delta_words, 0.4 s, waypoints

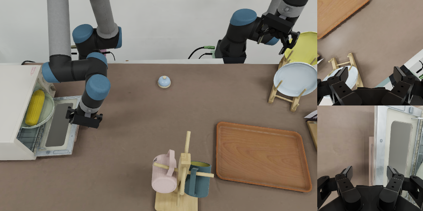R -319 846 468, -45 89 0, -89 -45 -2, 66. L 444 608 681, 2 100 -1, -73 2 68, 85. Camera 918, 1 83 55, 100 -1 0

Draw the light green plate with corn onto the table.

R left 60 up 80 tipright 7 close 38
